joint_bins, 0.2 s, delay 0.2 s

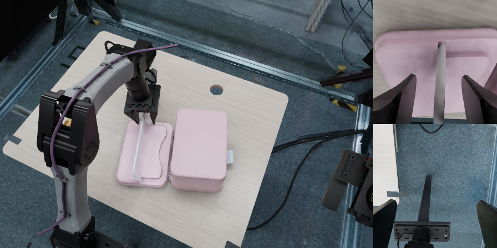R joints -11 86 111 -86 -5 -10, 282 -278 302, 48 0 -88, 1 -100 1, 87. L joints 6 123 102 -68 5 -14, 386 245 62, 4 -9 -100, 34 -94 9, 48. Camera 68 -39 801, 42 19 -88, 41 -91 0

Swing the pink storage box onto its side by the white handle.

128 128 128 128 128 128 255 128 128 128 128 128 128 0
